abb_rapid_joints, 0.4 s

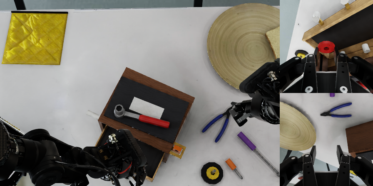R joints 57 -54 29 94 -105 57 5, 421 -258 193, 40 19 -90, -59 80 -9, 47. L joints -90 12 39 -100 70 -2 13, 297 0 104, 20 -44 -87, 89 46 -3, 33. Camera 101 5 1175, 33 -1 -94, -3 -100 0
T_ROB_R: MoveAbsJ [56.6,-54.3,29.1,93.9,-105.4,56.9,5.5], vmax, fine, tool0;
T_ROB_R: g_MoveTo 46.7;
T_ROB_L: MoveAbsJ [-90.1,12.5,39.3,-99.8,69.5,-2.2,12.7], vmax, fine, tool0;
T_ROB_L: g_MoveTo 33.0;

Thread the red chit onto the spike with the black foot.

T_ROB_R: MoveAbsJ [78.4,-45.3,8.7,86.4,-76.8,59.6,-10.7], vmax, fine, tool0;
T_ROB_R: g_MoveTo 47.6;
T_ROB_L: MoveAbsJ [-99.7,17.6,36.1,-103.4,65.1,-8.6,8.4], vmax, fine, tool0;
T_ROB_L: g_MoveTo 0.0;
